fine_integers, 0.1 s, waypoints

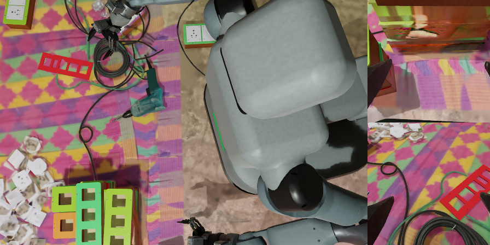R 422 -449 230, 76 31 -57, 38 -92 0, 101. L 300 329 229, 78 -23 -59, -29 -96 -1, 101. Camera 213 117 1421, -4 -16 -99, -96 27 0
42190,-44930,23039,-25887,-5180,-13463,10140,30015,32943,22913,26639,-3978,13649,10140

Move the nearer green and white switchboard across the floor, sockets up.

39200,-45688,23339,-26869,-4070,-13070,10140,30015,32943,22913,26639,-3978,13649,10140
